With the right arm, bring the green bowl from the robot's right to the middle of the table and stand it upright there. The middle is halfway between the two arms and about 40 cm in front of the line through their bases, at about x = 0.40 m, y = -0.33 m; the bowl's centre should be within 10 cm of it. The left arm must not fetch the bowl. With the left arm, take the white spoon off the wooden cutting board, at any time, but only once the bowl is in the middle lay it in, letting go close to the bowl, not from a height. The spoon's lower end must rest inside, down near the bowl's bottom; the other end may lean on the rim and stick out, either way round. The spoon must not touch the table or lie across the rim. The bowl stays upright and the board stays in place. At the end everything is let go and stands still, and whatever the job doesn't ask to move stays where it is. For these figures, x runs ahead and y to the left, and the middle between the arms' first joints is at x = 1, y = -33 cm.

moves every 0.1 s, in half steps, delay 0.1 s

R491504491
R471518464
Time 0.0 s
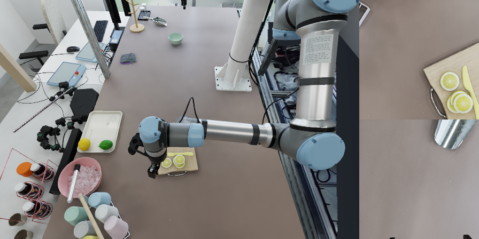C555 R509710722500600494481506598088 L480694321499600506532495594087

R445538422496500500500
R419560370492500501500
R405582319488500499500
R405598275482500497500
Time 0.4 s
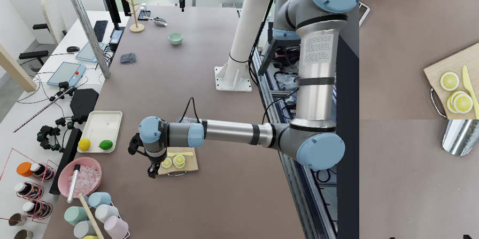C555 R504714714500600492481507598088 L480694321499600506532495594087

R429580313486498497500
R443586296484498495500
R463584294481500493500
R476580299481500493500
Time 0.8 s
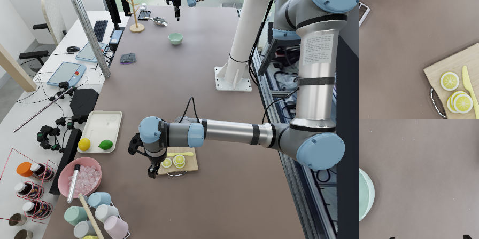C555 R494725690501599486481514597088 L480694321499600506532495594087

R488566330483500493500
R494546380488500495500
R500528426494500497500
R501514460
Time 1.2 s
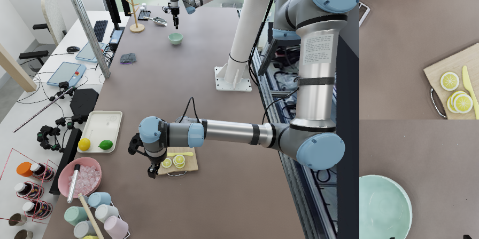C555 R492733669504598480481521596088 L480694321499600506532495594087

R500506480
R499502492
R498500496
hold
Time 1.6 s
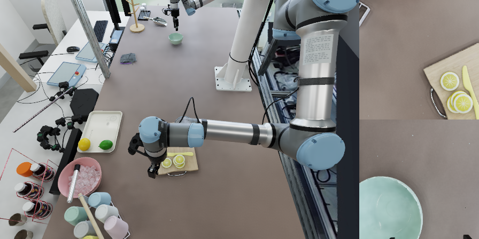C555 R492734666505598479481522596088 L480694321499600506532495594087

hold
hold
hold
hold
R494504497500500500460
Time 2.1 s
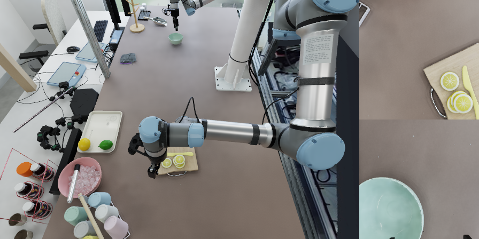C555 R492734666504598479481522596088 L480694321499600506532495594087

R485508493500500500460
R479514488500500500460
R477518484
R476524482500500500460
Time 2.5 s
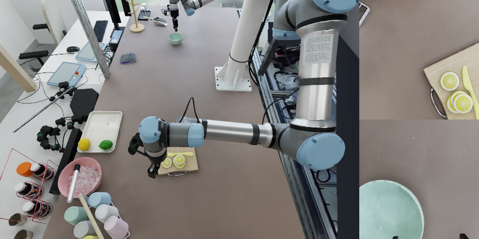C555 R490735665504598479481522596073 L480694321499600506532495594087

R479528484500500500467
R485532483500500500482
R489534485500500500485
R493534487500500500488
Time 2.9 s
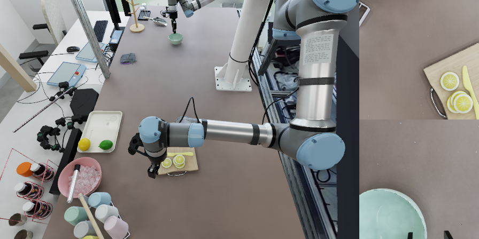C555 R488738663505598479481522596040 L480694321499600506532495594087

R495532488
R497528492498500500468
R500522494498500500468
R500516496500500500468
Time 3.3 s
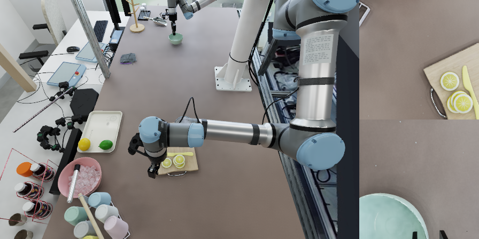C555 R487742662504598479481522596032 L480694321499600506532495594087

R500510498
R500506498500500500475
R500502498500500500490
R500502500500500500493
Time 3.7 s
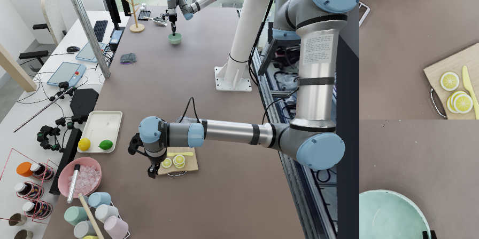C555 R487743661504598479481522596007 L480694321499600506532495594087

R502502500500500500493
R502486500500500500493
R502470500
R502438494
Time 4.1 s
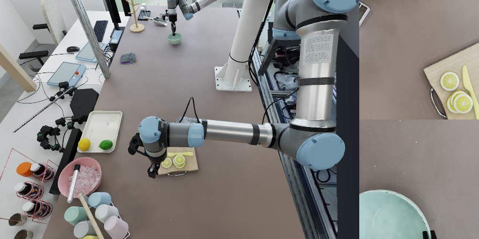C555 R487743661504598479481522596007 L480694321499600506532495594087

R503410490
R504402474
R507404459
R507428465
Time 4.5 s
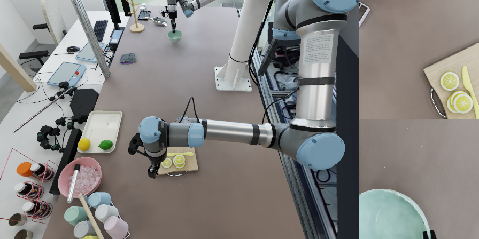C555 R487734660504598479481522596005 L480694321499600506532495594087

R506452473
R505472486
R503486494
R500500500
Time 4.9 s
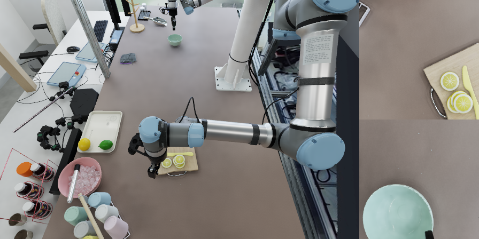C555 R487727656504598479481522596000 L480694321499600506532495594087

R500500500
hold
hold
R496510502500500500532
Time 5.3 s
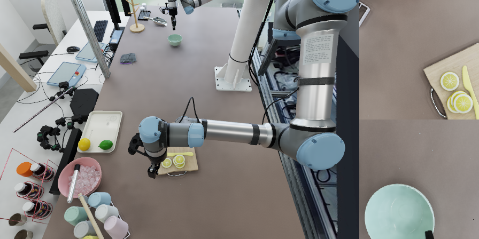C555 R488727656504598479481522596000 L480694321499600506532495594087

R494520504500500500532
R491528507500500500532
R489534507500500500532
R488538505500500500525
